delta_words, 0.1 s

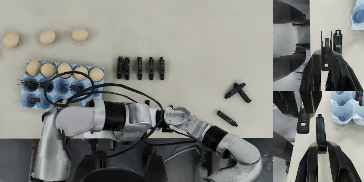R 10 824 53, -90 43 -1, -1 1 100, 13. L -29 793 30, -30 95 1, -1 -1 100, 13. Camera 864, 6 98 17, 100 -6 0

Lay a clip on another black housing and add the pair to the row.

R away 1 tipaway 0 close 13 L left 1 away 1 tipaway 0 close 13
